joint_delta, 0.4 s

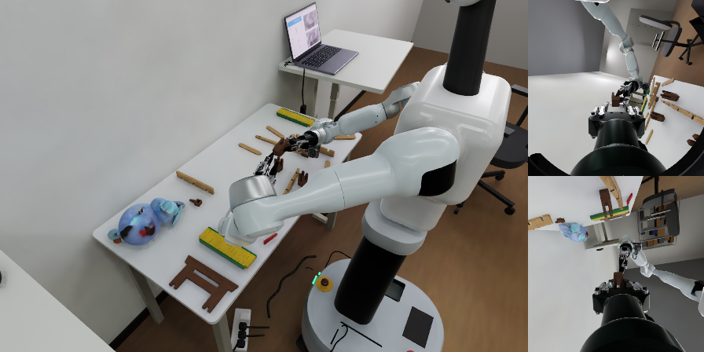R joints -27 46 -36 77 -104 -25 59, 455 -6 257, 16 95 27, -97 11 19, 30. L joints -14 -46 104 -77 33 -36 -74, 449 51 250, 17 -97 20, -21 -23 -95, 43. Camera -2 800 962, 41 -62 -67, -84 -55 0

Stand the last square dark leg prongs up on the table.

R511499495500480515484470 L508517493504522491489501
